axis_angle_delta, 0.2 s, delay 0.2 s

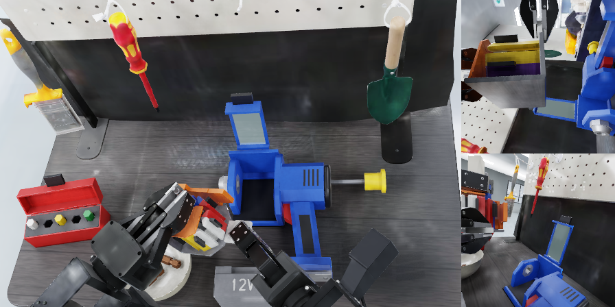R 429 -48 165, 72 67 -18, 1 -27 -96, 7. L 451 32 228, 78 -62 12, 63 76 -17, 13. Camera 154 -200 856, 49 23 -84, 12 -97 -19

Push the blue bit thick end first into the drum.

right position: 0.0 0.0 0.0; rotation: 0.68 -0.61 0.41 0.1; gripper: 0.0
left position: 0.1 0.0 -0.1; rotation: 0.97 0.23 0.03 0.5; gripper: 2.6
